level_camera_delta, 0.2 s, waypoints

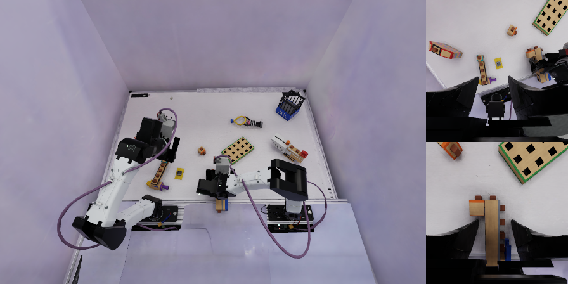R 16 934 331, -1 70 71, 100 2 -1, 81. L -208 733 381, 19 83 53, 94 0 -34, 70. Camera 953, -2 86 51, 100 2 0

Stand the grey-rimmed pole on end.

R501503501500500500460 L500500500500500500501
